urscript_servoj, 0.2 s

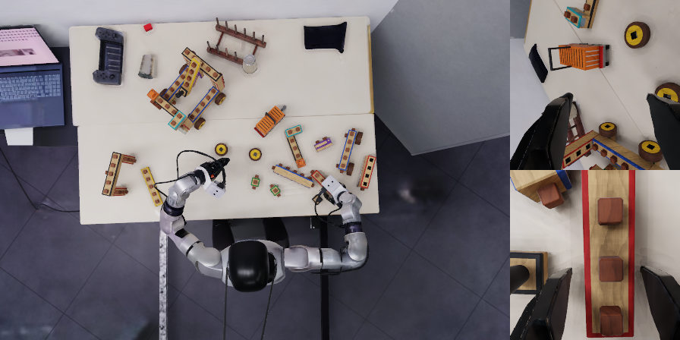R joints 7 -84 6 -3 42 29 43, 207 -320 24, 30 24 -92, 65 -76 1, 51. L joints -63 54 -16 0 1 -17 -83, 325 76 224, 33 -66 -68, -44 53 -72, 54. Camera 240 -24 1505, 5 -1 -100, -9 -100 0
servoj([0.1183, -1.4676, 0.0994, -0.0540, 0.7304, 0.5051, 0.7436]) # right
rq_move(97) # right
servoj([-1.1011, 0.9510, -0.2840, -0.0051, 0.0204, -0.3007, -1.4497]) # left
rq_move(90) # left

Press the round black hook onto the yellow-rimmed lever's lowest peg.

servoj([0.4851, -1.5730, -0.2819, -0.1072, 0.8500, 0.4476, 0.8046]) # right
rq_move(113) # right
servoj([-0.7441, 1.1408, -0.0685, -0.1243, -0.0631, -0.2195, -1.2818]) # left
rq_move(95) # left
